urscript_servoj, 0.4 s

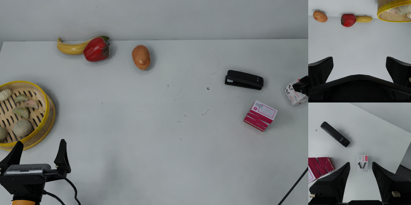R joints -25 110 -79 24 50 -68, 416 -410 103, 35 20 -92, 49 -87 0, 59. L joints 2 -3 -1 -3 17 -1, 183 300 196, 98 4 -20, -5 100 -3, 100. Camera 3 2 830, 43 4 -90, 3 -100 -3
servoj([-0.4347, 1.9237, -1.3801, 0.4231, 0.8706, -1.1825]) # right
rq_move(103) # right
servoj([0.0418, -0.0501, -0.0090, -0.0563, 0.2914, -0.0226]) # left
rq_move(0) # left

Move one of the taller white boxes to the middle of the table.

servoj([-0.4442, 1.9414, -1.3998, 0.4280, 0.8863, -1.2002]) # right
rq_move(107) # right
